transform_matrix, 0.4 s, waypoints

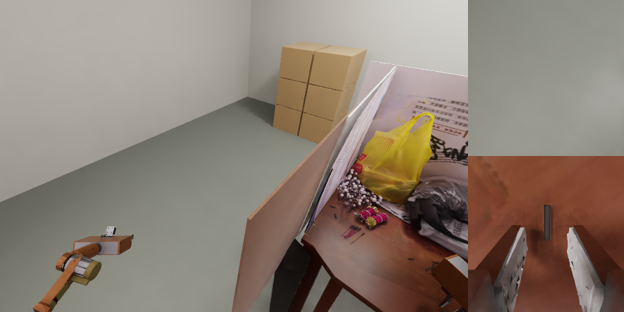R 384 -620 26, 1 0 -100, -96 -26 -1, 19. L 651 451 -25, 73 -1 -68, 0 -100 2, 84. Base. Camera 116 -1 753, 82 0 -58, 0 -100 0
right matrix: 0.264 -0.964 0.011 0.384 -0.964 -0.264 -0.004 -0.620 0.007 -0.010 -1.000 0.026; gripper: 0.019
left matrix: 0.679 0.003 0.734 0.651 0.018 -1.000 -0.013 0.451 0.734 0.022 -0.679 -0.025; gripper: 0.084
base: 0.000 0.000 0.000

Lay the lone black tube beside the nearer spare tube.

right matrix: 0.264 -0.964 0.011 0.385 -0.964 -0.264 -0.004 -0.619 0.007 -0.010 -1.000 0.020; gripper: 0.018
left matrix: 0.680 0.003 0.733 0.651 0.019 -1.000 -0.013 0.451 0.733 0.022 -0.680 -0.026
